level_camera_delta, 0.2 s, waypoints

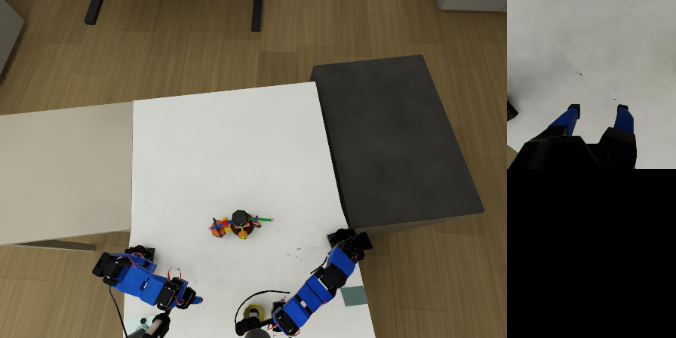R 56 849 -140, -5 100 -4, -10 4 99, 23. L -186 801 -75, 3 100 -2, 86 -4 -51, 45. Camera 894, -1 94 33, 100 1 0

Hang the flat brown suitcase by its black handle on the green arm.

R500496498501500499477 L500501501500500500501
